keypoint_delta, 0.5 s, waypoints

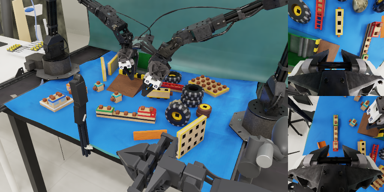R 5 413 749, -49 87 10, 19 0 98, 48. L -44 450 937, 25 97 -4, -15 0 -99, 47. Camera 546, 0 51 86, 100 0 0

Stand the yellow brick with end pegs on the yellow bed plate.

R501501500501499505498499496 L562528471498502498499500507
